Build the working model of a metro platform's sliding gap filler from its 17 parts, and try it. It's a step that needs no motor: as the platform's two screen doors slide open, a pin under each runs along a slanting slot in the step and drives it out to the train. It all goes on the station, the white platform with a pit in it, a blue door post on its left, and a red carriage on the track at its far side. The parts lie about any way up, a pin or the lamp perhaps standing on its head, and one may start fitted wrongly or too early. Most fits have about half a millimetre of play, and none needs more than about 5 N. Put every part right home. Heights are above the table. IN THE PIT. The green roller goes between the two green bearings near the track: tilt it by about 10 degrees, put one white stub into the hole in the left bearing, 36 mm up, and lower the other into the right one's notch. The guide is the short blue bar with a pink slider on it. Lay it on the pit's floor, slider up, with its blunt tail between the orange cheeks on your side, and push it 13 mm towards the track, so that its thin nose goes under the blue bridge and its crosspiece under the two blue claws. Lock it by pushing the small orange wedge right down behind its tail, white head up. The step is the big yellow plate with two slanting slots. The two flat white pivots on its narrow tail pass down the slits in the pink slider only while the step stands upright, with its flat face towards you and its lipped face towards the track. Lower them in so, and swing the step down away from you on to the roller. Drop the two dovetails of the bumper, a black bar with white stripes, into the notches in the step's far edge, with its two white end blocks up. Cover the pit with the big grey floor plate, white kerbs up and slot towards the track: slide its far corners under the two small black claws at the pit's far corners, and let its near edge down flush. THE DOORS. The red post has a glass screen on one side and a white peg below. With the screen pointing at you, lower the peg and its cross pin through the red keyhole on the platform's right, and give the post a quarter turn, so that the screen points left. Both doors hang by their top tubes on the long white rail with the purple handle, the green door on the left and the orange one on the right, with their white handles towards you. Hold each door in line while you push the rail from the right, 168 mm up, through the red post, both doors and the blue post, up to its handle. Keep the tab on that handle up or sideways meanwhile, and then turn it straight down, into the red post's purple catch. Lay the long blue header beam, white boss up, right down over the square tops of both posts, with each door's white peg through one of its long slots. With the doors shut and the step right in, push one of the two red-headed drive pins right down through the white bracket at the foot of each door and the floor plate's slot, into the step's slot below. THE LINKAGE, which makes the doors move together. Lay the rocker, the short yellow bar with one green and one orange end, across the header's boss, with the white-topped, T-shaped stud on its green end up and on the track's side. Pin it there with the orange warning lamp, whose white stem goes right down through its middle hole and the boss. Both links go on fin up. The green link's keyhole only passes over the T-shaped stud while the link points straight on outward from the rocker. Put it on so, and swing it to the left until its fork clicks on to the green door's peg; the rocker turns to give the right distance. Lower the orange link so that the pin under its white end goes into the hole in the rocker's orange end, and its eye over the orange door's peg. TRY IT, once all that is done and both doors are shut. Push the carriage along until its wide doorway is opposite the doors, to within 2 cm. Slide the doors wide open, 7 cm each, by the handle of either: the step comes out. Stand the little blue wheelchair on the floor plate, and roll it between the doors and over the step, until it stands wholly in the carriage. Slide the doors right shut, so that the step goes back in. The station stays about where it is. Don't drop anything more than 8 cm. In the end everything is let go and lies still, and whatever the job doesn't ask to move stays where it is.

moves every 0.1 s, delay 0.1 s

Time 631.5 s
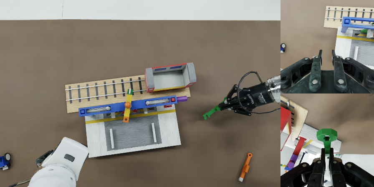C581 R577688267429566477555532423010e672623175 L452657235474592529596521519025e408585113

R419483465514493511491 L572502498504532525500
R418482466514494512491 L576502500502531526500
R417482467513494512491 L580501502500530527500
R415481468513493512491e490496513 L582501502498528528500
